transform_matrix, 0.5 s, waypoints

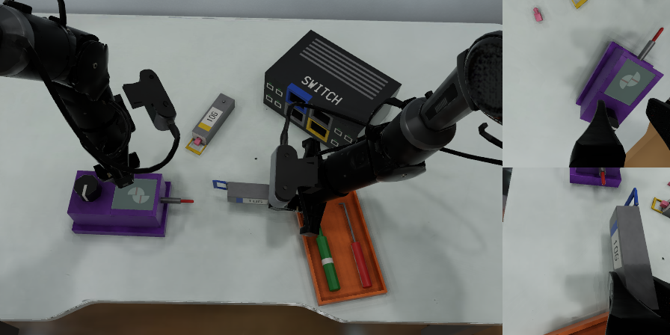R 309 -49 45, 12 60 -79, 99 -7 10, 24. L 324 182 123, -2 1 -100, -89 -45 1, 49. Camera 1 0 707, 48 -1 -88, 0 -100 1
right matrix: -0.005 0.993 0.120 0.309 0.795 -0.069 0.603 -0.049 0.606 0.098 -0.789 0.045; gripper: 0.024
left matrix: 0.453 -0.892 -0.016 0.324 -0.891 -0.453 0.013 0.182 -0.018 0.008 -1.000 0.123; gripper: 0.049

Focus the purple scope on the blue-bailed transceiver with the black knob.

right matrix: -0.009 0.995 0.101 0.298 0.803 -0.053 0.594 -0.027 0.596 0.087 -0.798 0.038; gripper: 0.000
left matrix: 0.292 -0.956 -0.002 0.314 -0.956 -0.292 0.002 0.222 -0.002 0.002 -1.000 0.114
